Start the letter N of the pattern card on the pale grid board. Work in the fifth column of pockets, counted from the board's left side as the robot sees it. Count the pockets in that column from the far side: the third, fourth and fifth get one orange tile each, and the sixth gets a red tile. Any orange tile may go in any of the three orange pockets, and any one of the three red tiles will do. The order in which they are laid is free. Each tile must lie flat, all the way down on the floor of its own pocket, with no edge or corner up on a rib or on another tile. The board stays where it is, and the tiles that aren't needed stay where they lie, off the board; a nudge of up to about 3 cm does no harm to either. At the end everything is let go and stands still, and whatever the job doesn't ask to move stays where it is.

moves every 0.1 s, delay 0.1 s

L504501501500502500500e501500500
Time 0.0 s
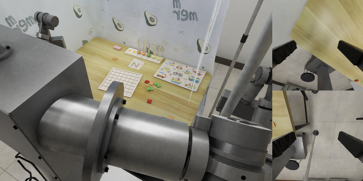C547 R602686372501600504587501451096e604672320 L371700499500600500598500518096e362684449

L517502505502508499500e504499499
L534503509503515497500e508497498
L552505511504522496500e513496498
L568507509505527496500e516494497
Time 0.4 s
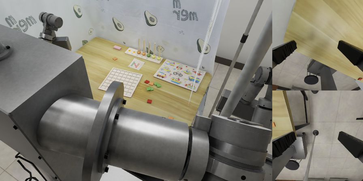C547 R602686372501600504587501451096e604672320 L382701502504600503600496501096e364684448

L583508503506532495500e519493495
L595509496506536493500e521492494
L603509485506538492500e523491494
L609509473507539491500e524489492
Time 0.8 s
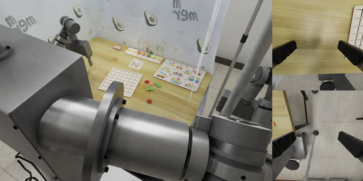C547 R602686372501600504587501451096e604672320 L420705502516598508587490451096e373680446

L610510461506539490500e525488491
L606510450506539490500e526487491
L600509441506537490500e525486490
L591509436505534490500e524486490
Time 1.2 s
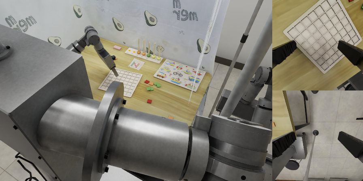C547 R602686372501600504587501451096e604672320 L468709484534594502542487410096e383675442

L580509435505531490500e523486489
L569508437505527490500e521487488
L557508441505524491500e519487489
L547507448505520492500e516488490
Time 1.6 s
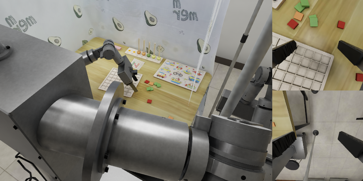C547 R602686372501600504587501451096e604672320 L502713457547588491496492400096e393669438

L537506458504516493500e514489492
L528505467503512494500e511491493
L519503477502508496500e508494495
L510502487502505498500e505496497
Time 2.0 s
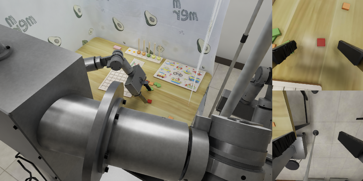C547 R602686372501600504587501451096e604672320 L517716440553583484474499404096e398665435

L504501495e502499499
hold
hold
hold
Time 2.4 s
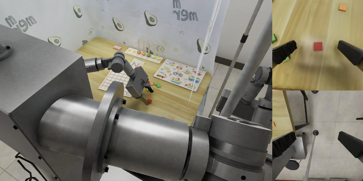C547 R602686372501600504587501451096e604672320 L518716438553583484471500404096e399664434

hold
L500502500499499500493
L501506499499497500493
L501507498500497500486
L500507498500498500486
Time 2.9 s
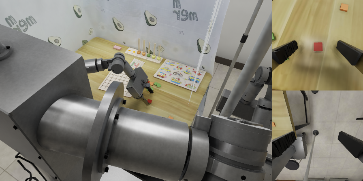C547 R602686372501600504587501451096e604672320 L519717438554583485473500404087e399665434

L500508499500499500486e496500509
L500508499500499500486e496499511
L499506502501500500486
L499504500500500500486
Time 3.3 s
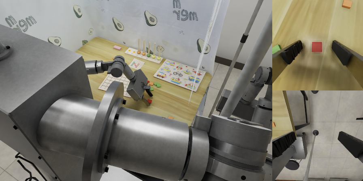C547 R602686372501600504587501451096e604672320 L519720437554583486475500403066e398665435

L499504500500500500486
L500503500500500500486
L500502500500500500486e499497509
L500501500500500500488e499497511
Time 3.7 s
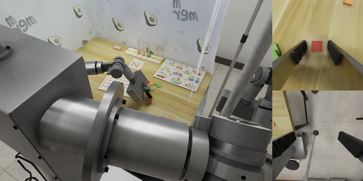C547 R602686372501600504587501451096e604672320 L519722437554583486475500403045e398665436

L499501503501500501486
L500500501500500500486
L500500500500500500486
L500501500500500500486
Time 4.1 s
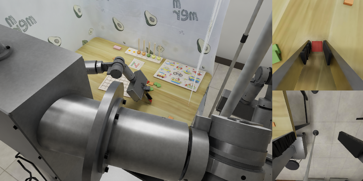C547 R602686372501600504587501451096e604672320 L519722437554583486475500403026e397665438

L500500500500500500487
L499500500500500500493
L500500500500500500493
L500498500500500500493
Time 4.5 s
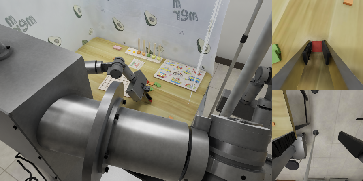C547 R602686372501600504587501451096e604672320 L519722437554583486475500403023e397665438

L500496500
L500492500
L500489500
L501489500e500495510
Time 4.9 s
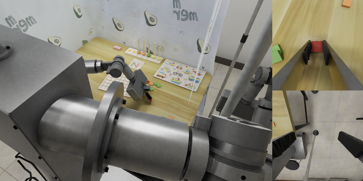C547 R602686372501600504587501451096e604672320 L519720437554583486475500403023e397664439

L501490501e500494511
L500495502
hold
hold
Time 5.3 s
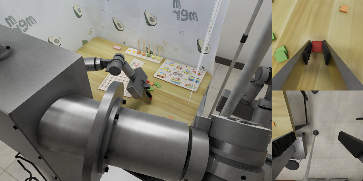C547 R602686372501600504587501451096e604672320 L519716437554583486475500403023e397663441

hold
L499500500e500500501
L498500501500498501490e500499501
L497500502499496502490e501498502
L495499503498495503490e501497504
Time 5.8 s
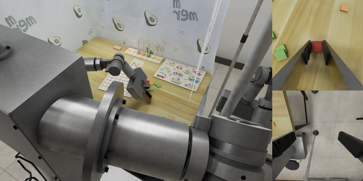C547 R602686372501600504587501451096e604672320 L518717438554583487477499403023e397663442

L494499504498493504490e501497505
L493500505499492505490e501496506
L491500506499490505490e500496507
L489500507498488505490e499497508
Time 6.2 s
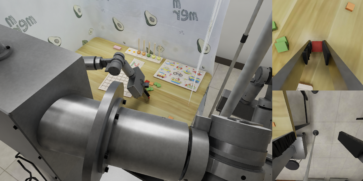C547 R602686372501600504587501451096e604672320 L515717439549586490489495401023e398661444

L487500508498488506490e499496508
L486500508499486506490e500495509
L486501509500485506490e500495510
L484501511500484506490e500494510
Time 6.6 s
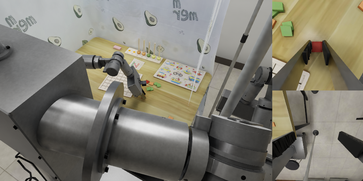C547 R602686372501600504587501451096e604672320 L509717443543590498510493401023e397660448

L483501512500483506490e499494510
L482501513500482505490e499494510
L482501513501481504490e499494510
L481501514502481504490e499494510
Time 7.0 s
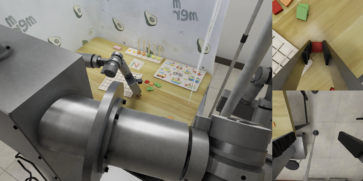C547 R602686372501600504587501451096e604672320 L502717448534594508538494408023e397657452

L480501515503481504490e500493509
L480501515503481503490e500493509
L480500515503482503490e499494509
L480500515504482502490e499494508
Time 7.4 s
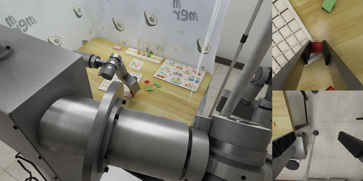C547 R602686372501600504587501451096e604672320 L493718454524595520564500423023e396655456

L481500514504482501490e499494509
L481500514504483501490e499494508
L482499514505484500490e499495507
L484499513505486499490e498496507
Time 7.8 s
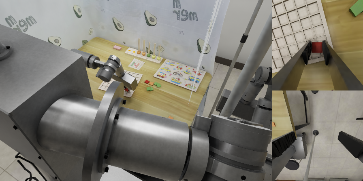C547 R602686372501600504587501451096e604672320 L484718460516594532582506443023e396652459

L485500512504488499490e498496506
L487499510504489500490e499496505
L489499509504490500490e500496503
L491499507503493499490e499498504
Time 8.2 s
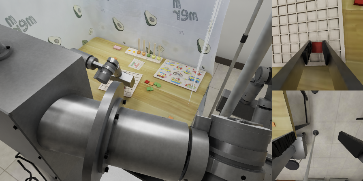C547 R602686372501600504587501451096e604672320 L478717465510591540591508460023e396651462

L493500505502495499490e498499504
L496500503501497500490e499499502
Le500500501
hold
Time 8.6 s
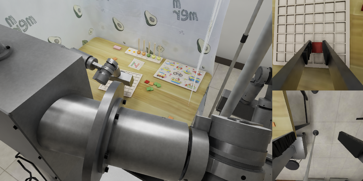C547 R602686372501600504587501451096e604672320 L476717467508590543594508466023e395650463

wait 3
L500502499499500500490
L500503498498501500490
L500503498497501501490
L500503499
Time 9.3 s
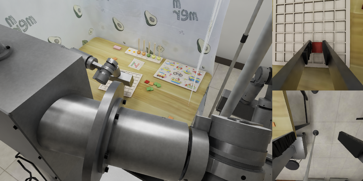C547 R602686372501600504587501451096e604672320 L476718466507591541594508466023e395650463

L501502499498500500490
L500502499
L499502500
L499503499
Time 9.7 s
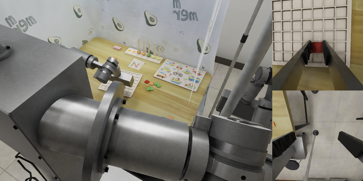C547 R602686372501600504587501451096e604672320 L476719466507592539594507465023e395650463

L500503499
hold
hold
L500502500
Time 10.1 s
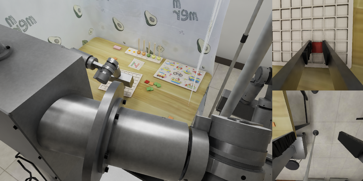C547 R602686372501600504587501451096e604672320 L476720465507592539594507465023e395651463

L501502500
L501501501
L502500501
hold
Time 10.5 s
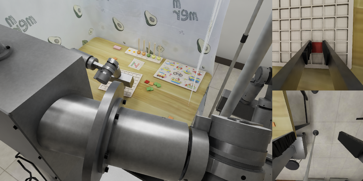C547 R602686372501600504587501451096e604672320 L476720466507592539594507466023e395651462

L501500501
L502500501
hold
hold
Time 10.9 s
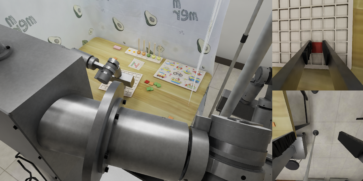C547 R602686372501600504587501451096e604672320 L477720466507592539594507466023e395650462

hold
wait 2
L500500500500500500514
L500500500500500500511
hold
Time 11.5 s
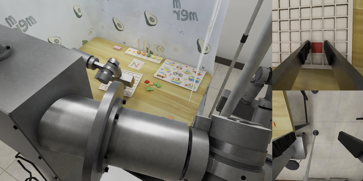C547 R602686372501600504587501451096e604672320 L477720466507592539594507465033e395650462

hold
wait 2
L500498500
L500496500
L500493500500500500508
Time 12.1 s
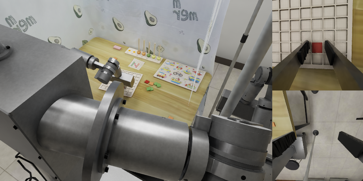C547 R602686372501600504587501451096e604672320 L477720466507592539594507465035e396650462

L500491500500500500508
L500491500
L500492500
L500496501
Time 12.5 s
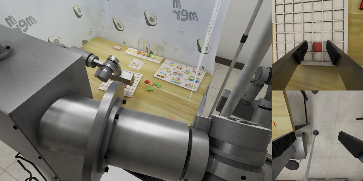C547 R602686372501600504587501451096e604672320 L477716466507592539594507465042e396649463

L500498501
hold
hold
hold
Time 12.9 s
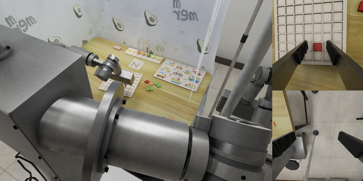C547 R602686372501600504587501451096e604672320 L477715466507592539594507465042e396649463

hold
L501500501e500500500
L504499503499502499500e498502500
L508497507498505498500e494505502
L510496511497506497500e492508502
L511495516496506496500e489510503
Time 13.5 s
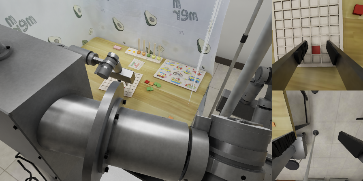C547 R602686372501600504587501451096e604672320 L480714468511592536592504460042e394650464

L512495522496507495500e487512503
L511495529497508494500e485514503
L507495535498508494500e483515503
L503496541499508494500e482516503
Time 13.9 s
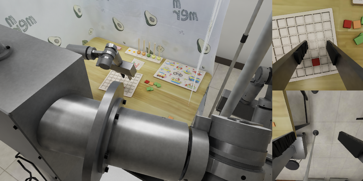C547 R602686372501600504587501451096e604672320 L485711479523593530586495449042e389655465

L499497547501508494500e481516502
L493499552502507495500e480517501
L487502555503507495500e480516501
L481504556504506496500e479516500
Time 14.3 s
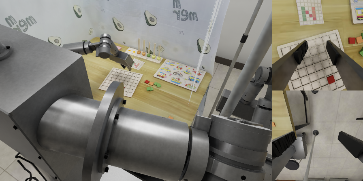C547 R602686372501600504587501451096e604672320 L483710500535589529578489438042e380662466

L475507556505505498500e480515499
L472509554506504499500e481514499
L469510550506503499500e481513498
L469510545506503500500e483512498
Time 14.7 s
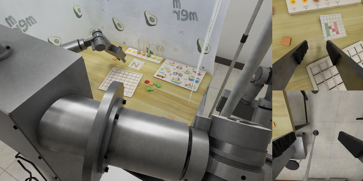C547 R602686372501600504587501451096e604672320 L473712524540585533572493431042e372668466

L470511538505502501500e486510498
L474510530504502501500e488508498
L480508521503501501500e491506498
L488505512e495503499
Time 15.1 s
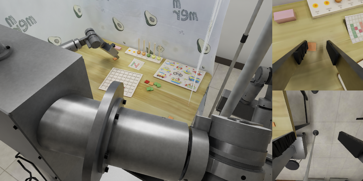C547 R602686372501600504587501451096e604672320 L461716539541583538570499428042e366672465

L496502504e498501500
hold
hold
hold
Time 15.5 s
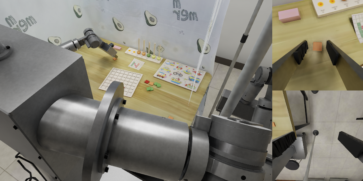C547 R602686372501600504587501451096e604672320 L459717541540583539570499428042e365673465

hold
L500504500501502500493
L501507500501504500493
L501508500500504501500
L501507501
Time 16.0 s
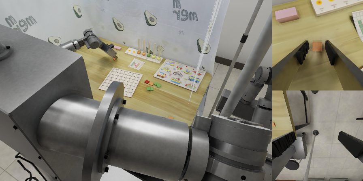C547 R602686372501600504587501451096e604672320 L459719541542583538567500426037e365673465

L501504501
L500503500
L500504500
L500504499
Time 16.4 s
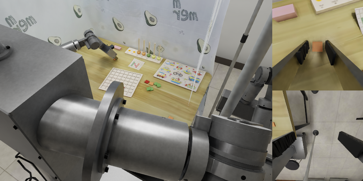C547 R602686372501600504587501451096e604672320 L460721542542583537567500425037e365673465

L500503499
hold
hold
L500501500500501500493
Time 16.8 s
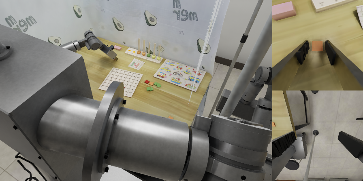C547 R602686372501600504587501451096e604672320 L459722541542583537566500425037e365673465

L500501500500501500493
L500500500500500500486
L500500500500500500486
L500500500500500500487
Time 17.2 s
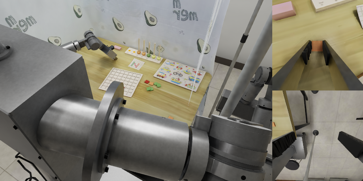C547 R602686372501600504587501451096e604672320 L460722541542583537566500425024e365673465

L500500500500500500493
L500500500500500500493
L500498500500500500493
L500496500
